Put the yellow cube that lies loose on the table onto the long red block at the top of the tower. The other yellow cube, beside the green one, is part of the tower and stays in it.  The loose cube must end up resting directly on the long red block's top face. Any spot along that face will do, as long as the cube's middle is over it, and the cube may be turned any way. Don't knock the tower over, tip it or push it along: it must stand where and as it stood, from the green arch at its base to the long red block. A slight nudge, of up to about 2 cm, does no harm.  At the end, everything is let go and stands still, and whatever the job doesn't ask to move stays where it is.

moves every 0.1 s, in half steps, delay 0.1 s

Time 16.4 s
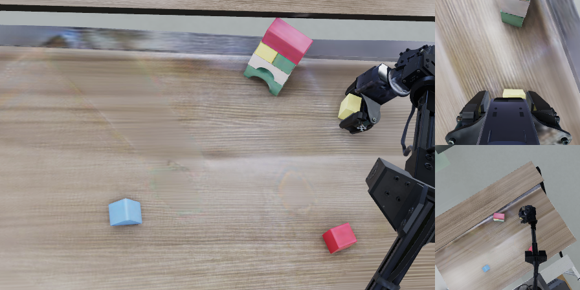C561 R592692363473596505473497404045

R509504509506502493480
R507502510506502493491
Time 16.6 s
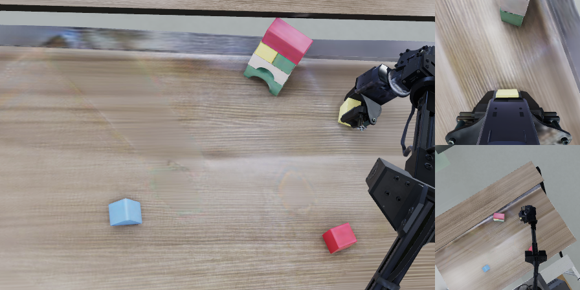C561 R592692363473596505473497404029

R507502510506502495491
R505502511507502497491
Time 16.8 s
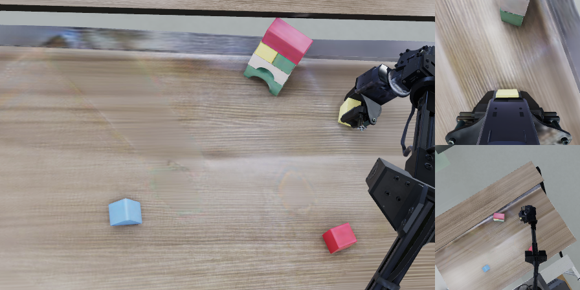C561 R593692364473596505473498404029

R505504506
R504500505
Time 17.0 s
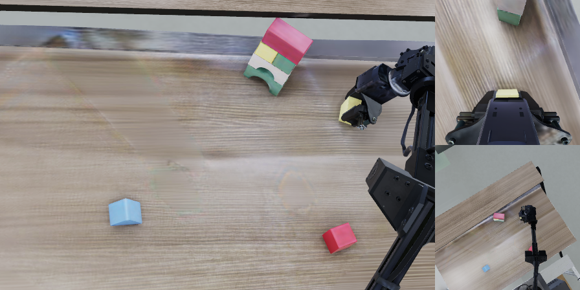C561 R593692364474596507473499404029

R504502503
hold
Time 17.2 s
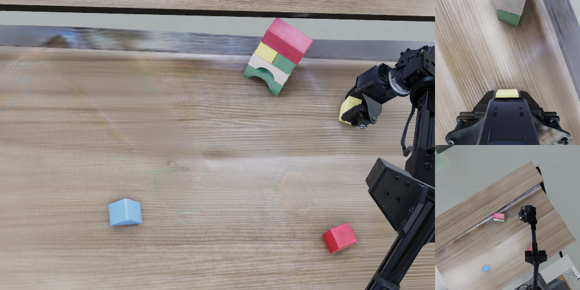C561 R593692364474596507472500404029

hold
hold
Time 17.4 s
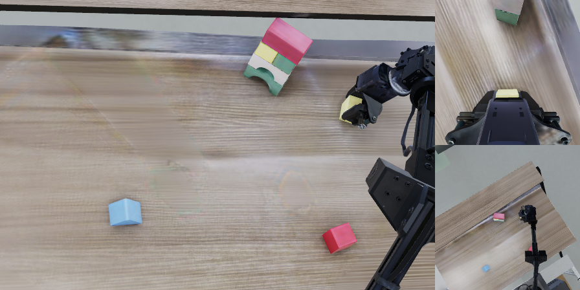C561 R593692365475596508472501404029

R496478502
R494458501
R485432505500516500490
R473416504498530501490
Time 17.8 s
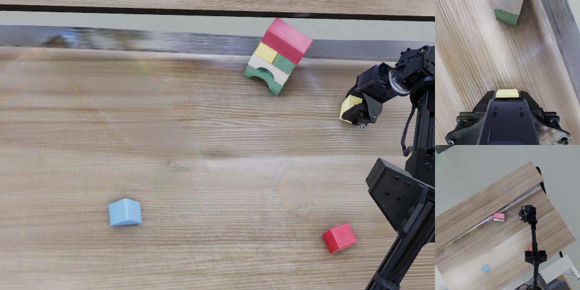C561 R593691365475596509469501405029

R461400505498530501490
R450400506496528502490
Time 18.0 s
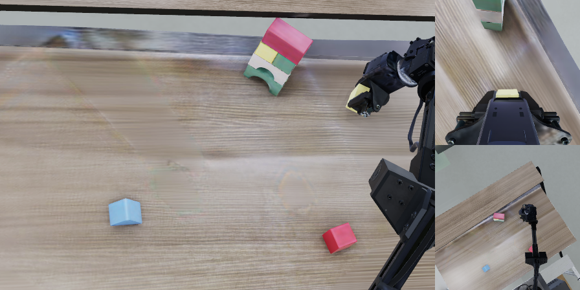C561 R593684366477596514455502411029

R436410506495528503490
R432412510498526501490
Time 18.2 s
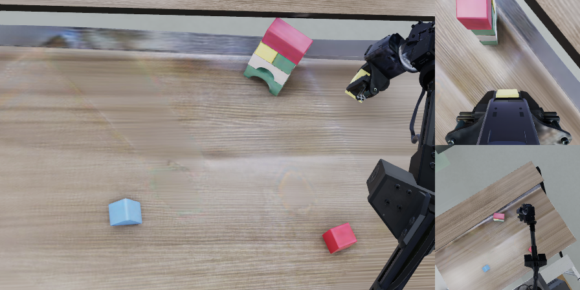C561 R589676367478596516443501418029

R428414512497526499490
R422420513496528500490
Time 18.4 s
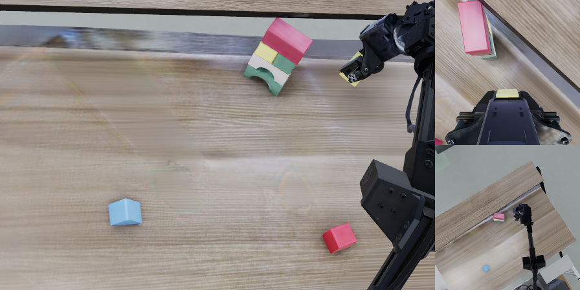C561 R584668369480596520432501426029

R421440511496524500490
R426458507496516500490
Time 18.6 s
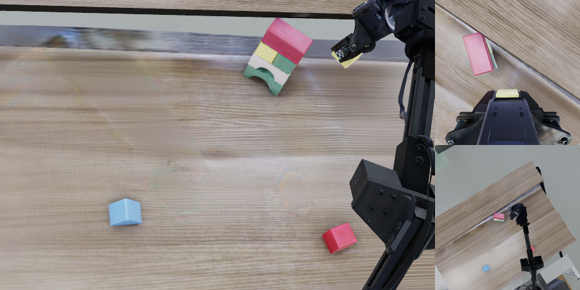C561 R578662372483596522423501436029

R435468502494512501490
R456476496494506501490
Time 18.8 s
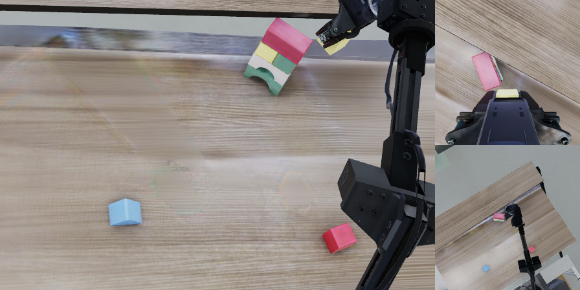C561 R572659374484596524419501442029

R463490496495504498490
R466502494493508499490
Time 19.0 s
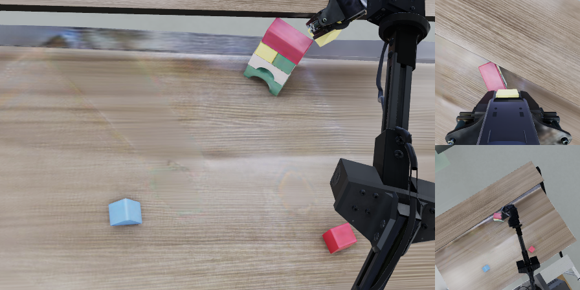C561 R569658375485596525417501445029

R466504494494506501490
R470502497496504500490
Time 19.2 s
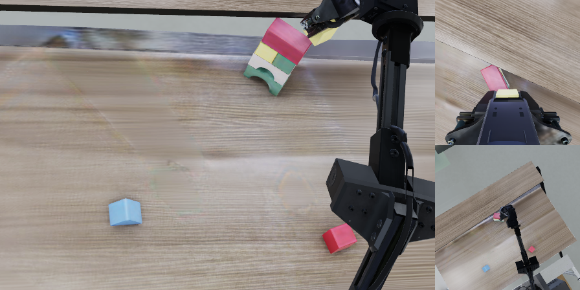C561 R567658375486596524415501448029

R475502499497504499490
R477502498497504499490
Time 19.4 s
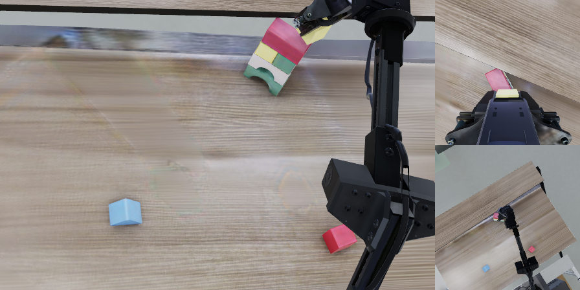C561 R565658375486596524414500450029

R479502499497504499490
R479502501499504498490
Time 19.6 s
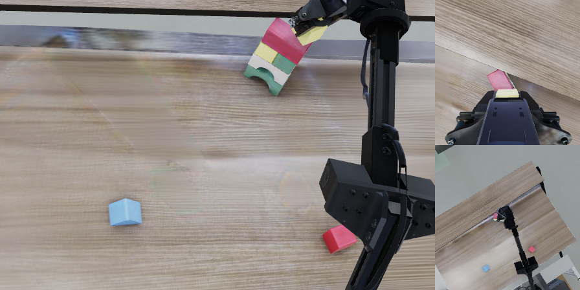C561 R564658375486596523412499452029

R480502500
R484500499
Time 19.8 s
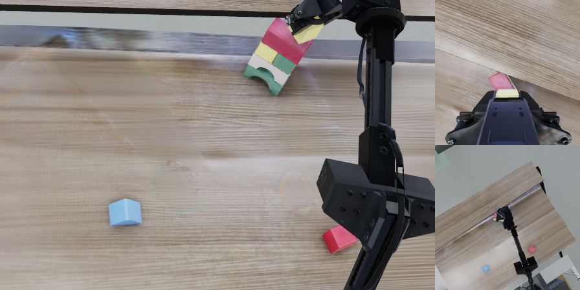C561 R562658375487596524412500453029

R488498499
R492496497
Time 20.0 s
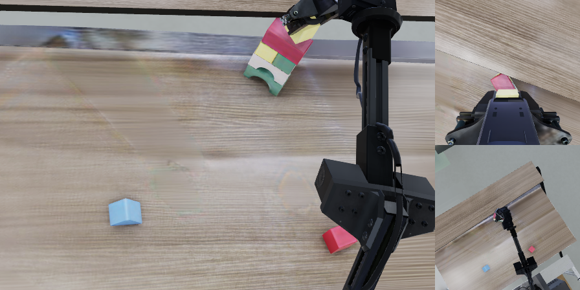C561 R562659375487596524412500453029

R492496497
R495494498
R492496497
R492498497
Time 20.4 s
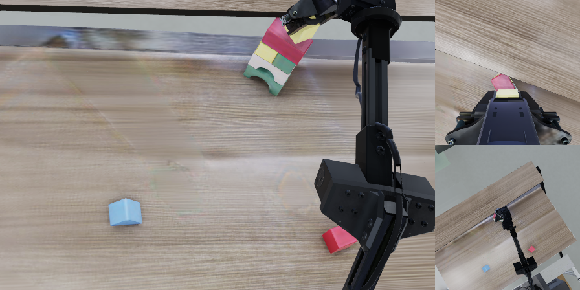C561 R561659375487596524412500453029

R496498497
hold
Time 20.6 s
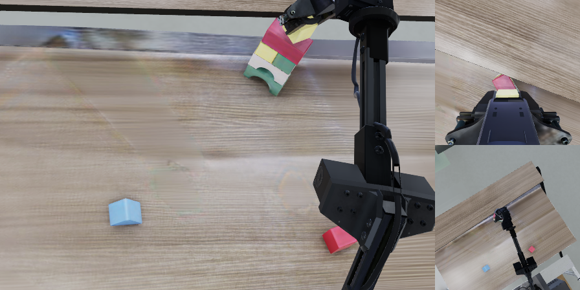C561 R561659375487596524412500453029

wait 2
R500506500
R500512500
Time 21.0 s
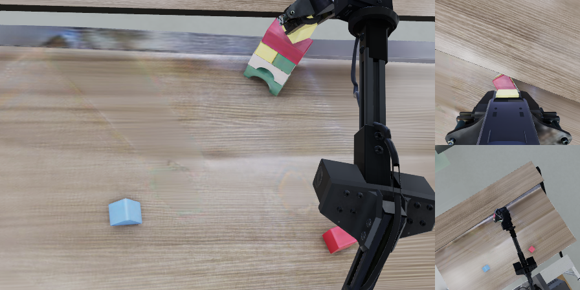C561 R561659375487596523412500453029

R502512499
R501512502
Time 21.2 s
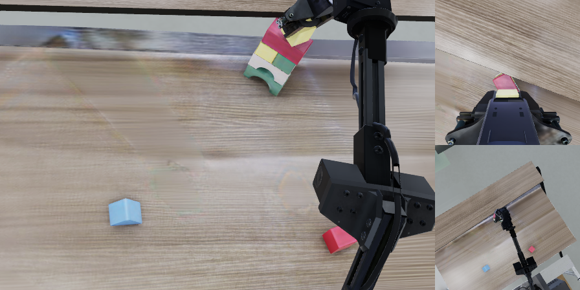C561 R561660375487597522412499453029

R499512503
R501510502
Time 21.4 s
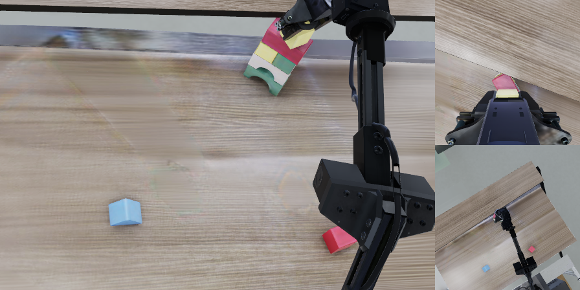C561 R561662375488597522412499453029

R501510502
R499514503
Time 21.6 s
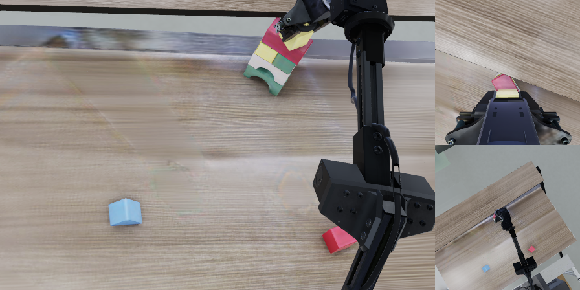C561 R561662375488597523412500453029

R501512502
R501508502
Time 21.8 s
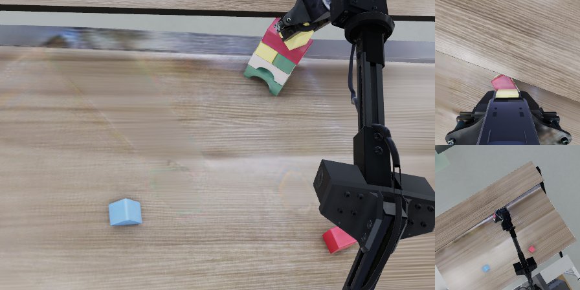C561 R561662375488596524411500454029

R501504502
hold
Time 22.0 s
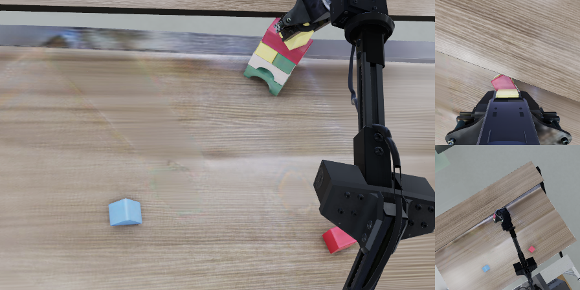C561 R561662375488596524411500454029

hold
hold
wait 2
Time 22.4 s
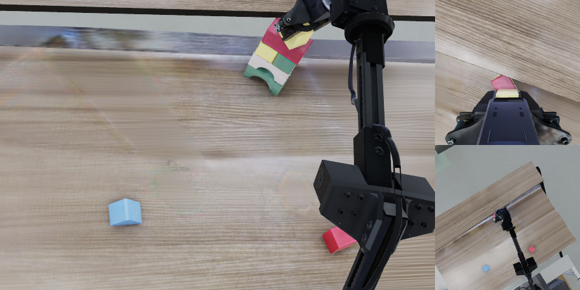C561 R561662375488596524411501454029

hold
R500500500500502500524
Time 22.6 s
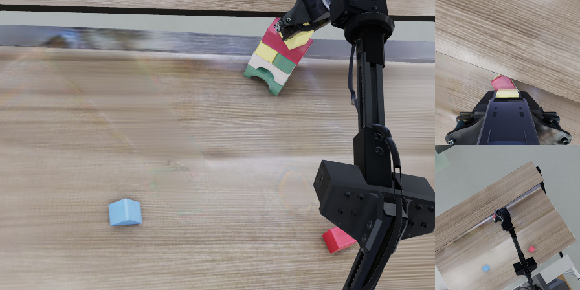C561 R561662375488596525411501454029

R499502498500502500524
R500502500500500500516
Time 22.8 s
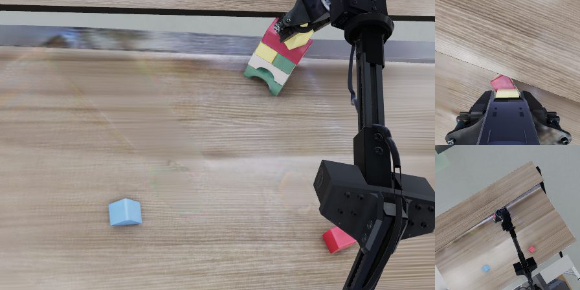C561 R561663375488596524411501454042

hold
hold
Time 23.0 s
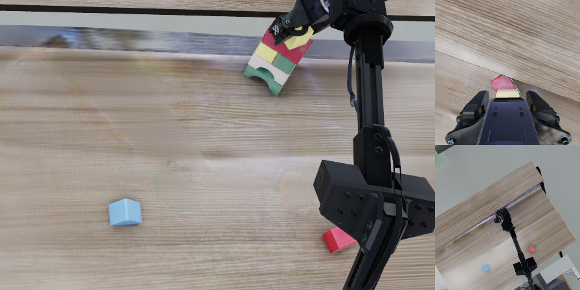C561 R561663375488596524411500454050

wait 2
R500476500
R500452500
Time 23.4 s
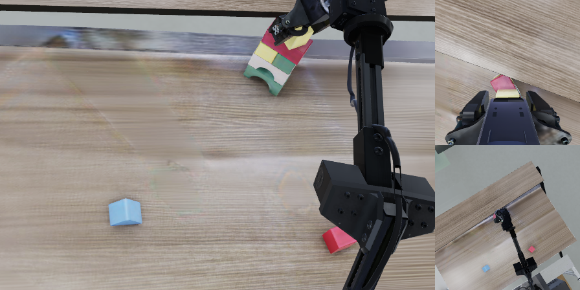C561 R561663375488596524411501454051

R509442491
R520440477494500501500
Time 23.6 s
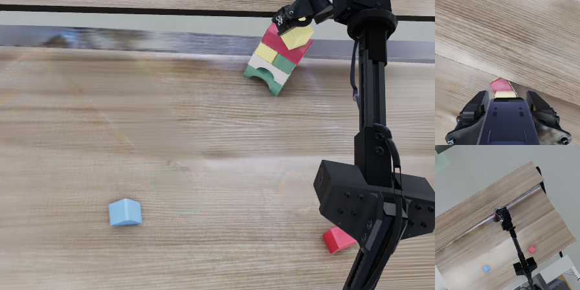C561 R561658376488595527412502453051

R528458476
R529480477
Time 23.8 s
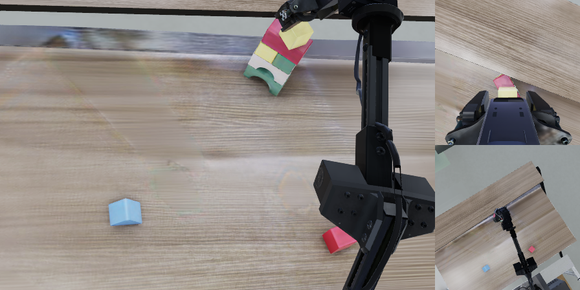C561 R561655375488596525412501453051

R529488477494502501500
R525488479
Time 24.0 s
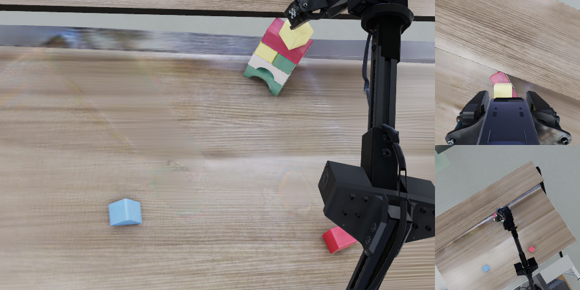C561 R564653375488596527412503453051

R523494478494502501500
R518494478494500501500
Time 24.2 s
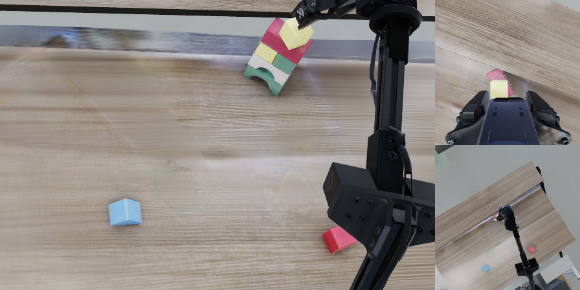C561 R565652374489596527411503454051

R518492478494500501500
R519492480495502503500
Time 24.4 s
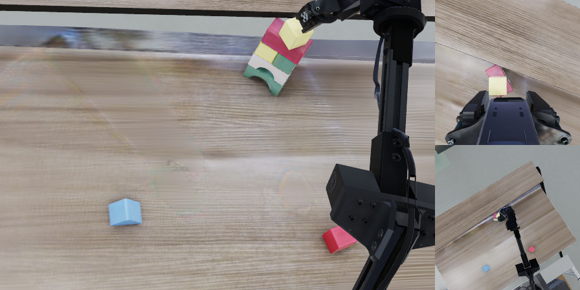C561 R567652373489596527412503453051

R515494484
R511496486
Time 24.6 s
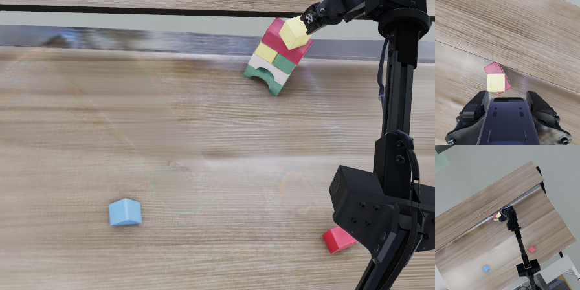C561 R568651372489596527411503454051

R505496487
R505498487494498501500
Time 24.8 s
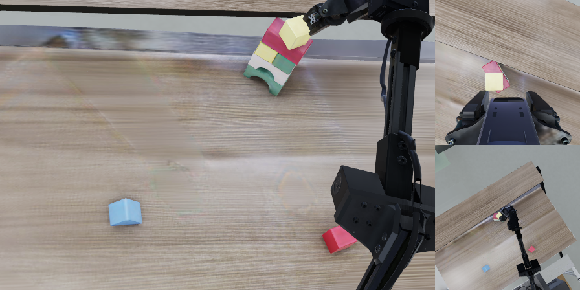C561 R568651372489596527411503454051

R506498488
R506498488494500501500
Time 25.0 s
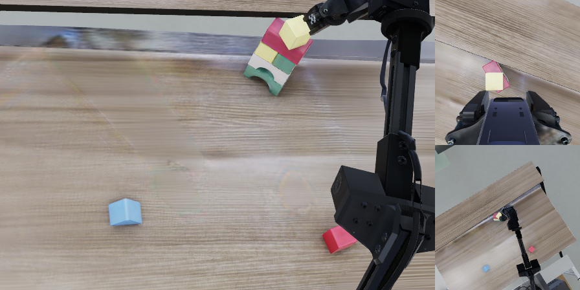C561 R568651372489596527411503454051

R504498489
R502498495
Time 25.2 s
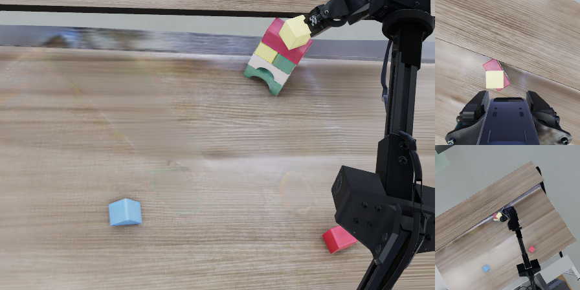C561 R569651371489596525411502454051

R503498496
hold
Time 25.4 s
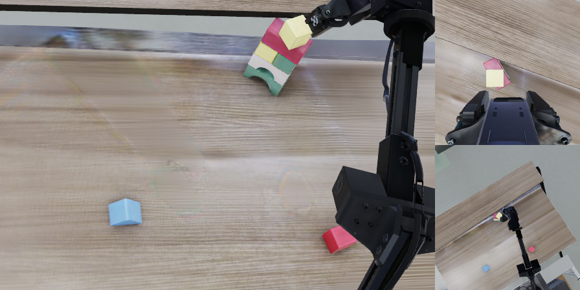C561 R569651371489596525411502454051

hold
hold
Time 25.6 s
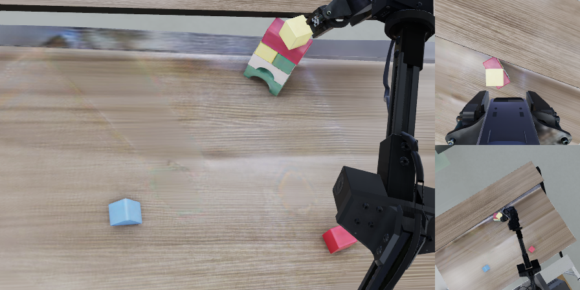C561 R569651371489596525411502454051

hold
hold
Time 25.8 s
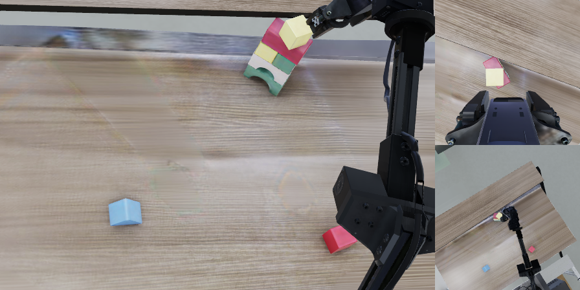C561 R569651371489596525411502454051

hold
hold
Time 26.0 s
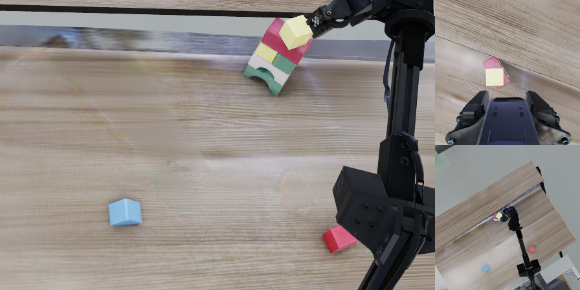C561 R569651371489596525411502454051

hold
hold
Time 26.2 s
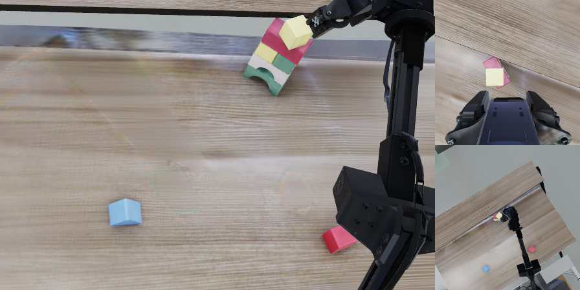C561 R569651371489596525411502454051

hold
hold
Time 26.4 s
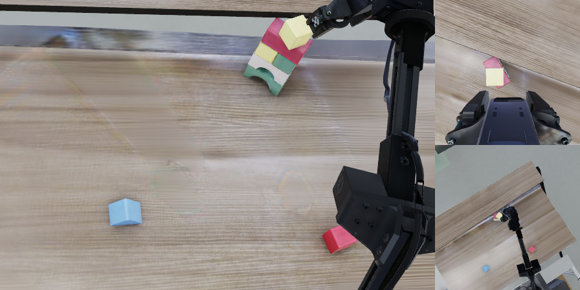C561 R569651371489596525411502454051

hold
hold
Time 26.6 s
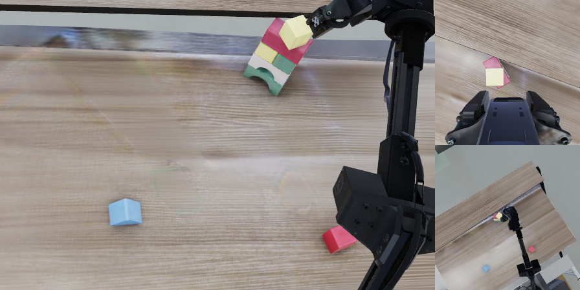C561 R569651371489596525411502454051

done
